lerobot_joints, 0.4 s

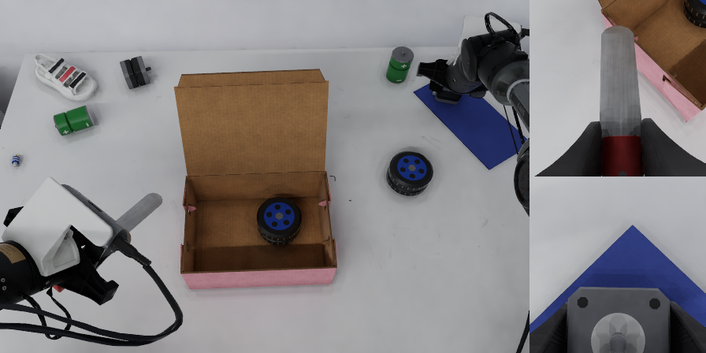R joints 1 137 -109 -11 37 21, 578 -321 29, 49 -13 -86, -25 -97 0, 43. L joints -10 49 -36 -21 45 37, 216 209 180, 56 -32 -76, -58 -81 -9, 20. Camera 5 1 706, 49 2 -87, 1 -100 -2
{"right_j1.pos": 0.6, "right_j2.pos": 136.9, "right_j3.pos": -108.8, "right_j4.pos": -11.3, "right_j5.pos": 37.3, "right_j6.pos": 21.3, "right_grip.pos": 48, "left_j1.pos": -9.7, "left_j2.pos": 48.5, "left_j3.pos": -36.1, "left_j4.pos": -21.0, "left_j5.pos": 45.0, "left_j6.pos": 36.6, "left_grip.pos": 22}

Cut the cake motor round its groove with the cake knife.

{"right_j1.pos": 1.0, "right_j2.pos": 128.2, "right_j3.pos": -100.1, "right_j4.pos": -7.7, "right_j5.pos": 35.6, "right_j6.pos": 14.0, "right_grip.pos": 0, "left_j1.pos": -13.8, "left_j2.pos": 50.8, "left_j3.pos": -38.9, "left_j4.pos": -34.2, "left_j5.pos": 51.1, "left_j6.pos": 58.7, "left_grip.pos": 0}
